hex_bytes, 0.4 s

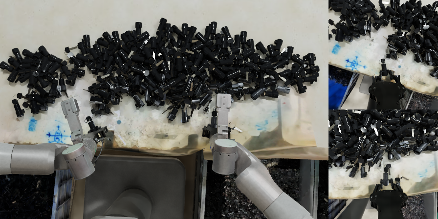R 157 1245 43, 2 94 34, 100 0 -7, 29. L -238 1236 29, -2 94 33, 93 -10 34, 29. Camera 1292, -1 100 8, 100 1 0

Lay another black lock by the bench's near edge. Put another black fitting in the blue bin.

7838007DE7FE7F37E4FFF81F5867DE8417F3717FFF
